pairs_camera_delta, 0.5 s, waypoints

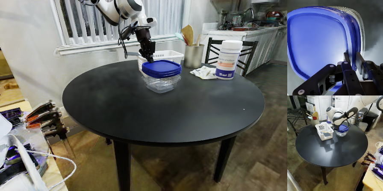R 37 -186 760, 28 96 7, -49 8 87, 17. Camera 314, -2 -89 -46

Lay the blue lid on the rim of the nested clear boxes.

position x=+1 y=+17 z=+6 rotation rx=+0.0 ry=-1.2 rz=-0.5 grip=-17
